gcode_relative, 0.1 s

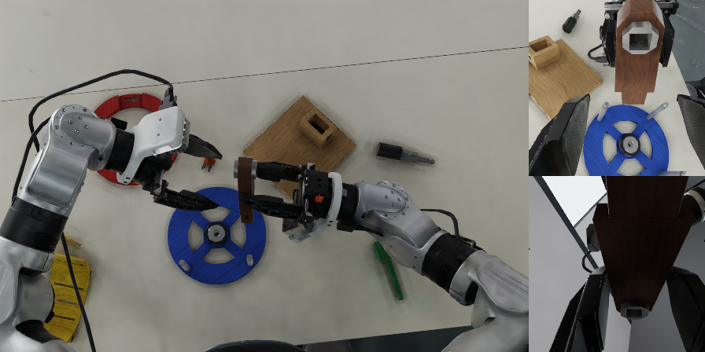R 284 2 152, 19 96 20, -94 13 30, 35. L 291 46 155, -21 -85 -48, -96 9 25, 63. Camera 87 -5 919, 26 -2 -97, -6 -100 0

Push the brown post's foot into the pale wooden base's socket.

T1 G91 G1 X-0.3 Y1.1 Z-0.1 A0.2 B-0.4 C0.1 S0.0
T2 G91 G1 X0.0 Y0.0 Z0.0 A0.0 B0.0 C0.0 S61.7
